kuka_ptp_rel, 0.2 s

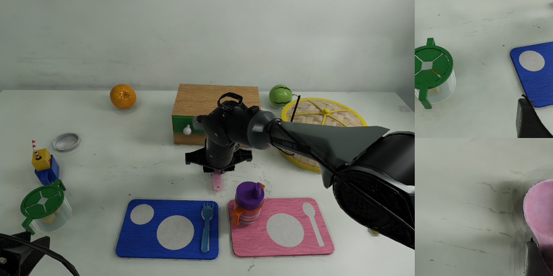R joints 37 135 -105 -15 49 41, 446 -12 26, 34 2 -94, 6 -100 0, 17. L joints -11 22 -16 -6 32 7, 185 249 171, 79 -21 -57, -26 -97 0, 24. Camera 12 19 520, 74 -1 -67, -1 -100 1

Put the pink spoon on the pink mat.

R: PTP_REL {A1 -0.21, A2 -8.12, A3 4.02, A4 -0.17, A5 -0.53, A6 -0.08}
R: GRIP(0.0)
L: GRIP(25.5)
